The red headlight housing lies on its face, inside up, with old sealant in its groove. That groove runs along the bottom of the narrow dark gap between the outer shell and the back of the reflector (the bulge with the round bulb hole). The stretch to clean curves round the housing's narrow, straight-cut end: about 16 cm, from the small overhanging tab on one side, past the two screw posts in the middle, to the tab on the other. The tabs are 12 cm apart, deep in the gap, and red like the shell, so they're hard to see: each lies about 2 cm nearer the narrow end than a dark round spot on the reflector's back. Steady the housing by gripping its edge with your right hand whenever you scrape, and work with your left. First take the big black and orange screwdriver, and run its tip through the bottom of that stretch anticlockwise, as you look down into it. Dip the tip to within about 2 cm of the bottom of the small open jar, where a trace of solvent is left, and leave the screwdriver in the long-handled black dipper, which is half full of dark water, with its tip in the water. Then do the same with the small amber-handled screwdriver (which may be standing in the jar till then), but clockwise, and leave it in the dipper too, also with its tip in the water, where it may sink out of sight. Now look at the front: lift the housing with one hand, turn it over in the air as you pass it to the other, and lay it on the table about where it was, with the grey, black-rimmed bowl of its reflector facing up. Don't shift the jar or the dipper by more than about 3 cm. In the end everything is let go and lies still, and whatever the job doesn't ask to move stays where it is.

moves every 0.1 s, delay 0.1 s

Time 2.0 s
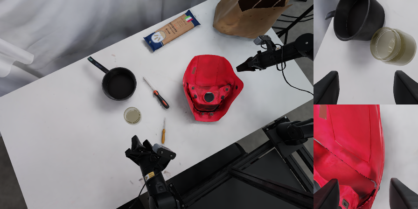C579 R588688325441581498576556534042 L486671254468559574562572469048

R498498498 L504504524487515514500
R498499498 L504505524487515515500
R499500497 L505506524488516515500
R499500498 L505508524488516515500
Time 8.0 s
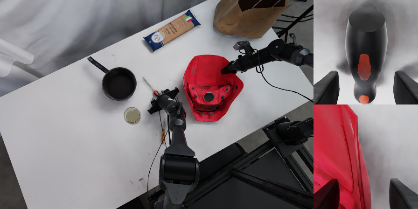C579 R579707330446584498579551534042 L503721305471583547422508438048

hold
hold
hold
hold
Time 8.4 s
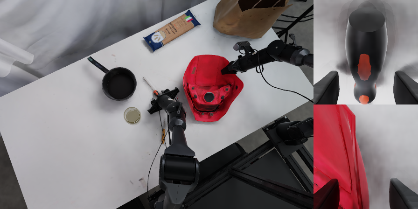C579 R579707330447585499579550534042 L503721305471583547422508438048

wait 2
L501500500
L502499501
L502499501
L501499502
R500499500500500500460 L501499501499501500460
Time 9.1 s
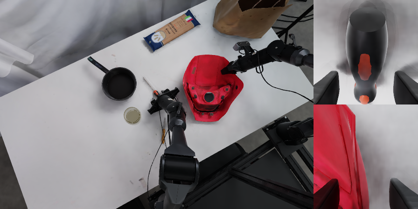C579 R579708330447585499579550535042 L503721305471583547422508438048

R500499500500500500460 L501499501499501500460
R500500500500500500473 L501499501500501501467
R500500500500500500492 L500498502500500501482
R500499501500500500493 L500499501500500501482
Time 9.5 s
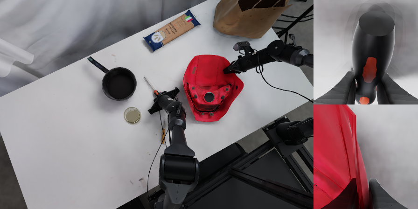C579 R579708330447585499579550535008 L503721305472584547422508438019

R499499500500500500493 L499499501500500501482
hold
L496484497500502500490
L493470493500503501490
